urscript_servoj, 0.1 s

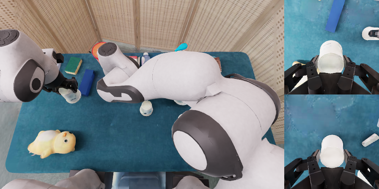R joints 13 34 26 -110 -20 139 -3, 490 138 80, -1 1 -100, 17 -99 -1, 56. L joints -10 -23 22 -151 11 129 -53, 391 333 237, 0 0 -100, 21 -98 0, 56. Camera 153 -11 849, 37 2 -93, 6 -100 0
servoj([0.2319, 0.5858, 0.4569, -1.9198, -0.3577, 2.4236, -0.0576]) # right
rq_move(88) # right
servoj([-0.1826, -0.3968, 0.3889, -2.6279, 0.1910, 2.2498, -0.9329]) # left
rq_move(88) # left

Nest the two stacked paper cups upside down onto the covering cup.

servoj([0.2501, 0.6053, 0.4398, -1.9071, -0.3798, 2.4315, -0.0387]) # right
rq_move(87) # right
